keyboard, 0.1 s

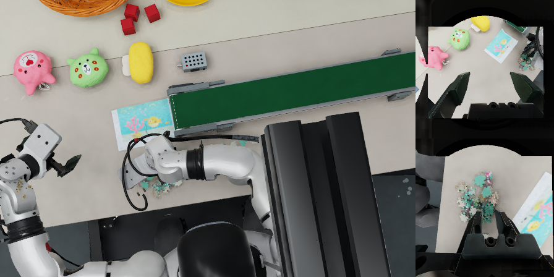R -113 1218 126, -5 100 -5, -51 2 86, 22. L -306 1085 157, 41 77 49, 77 -1 -64, 76. Camera 1240, 0 99 16, 100 0 0

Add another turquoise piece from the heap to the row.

R> r1 L> x1
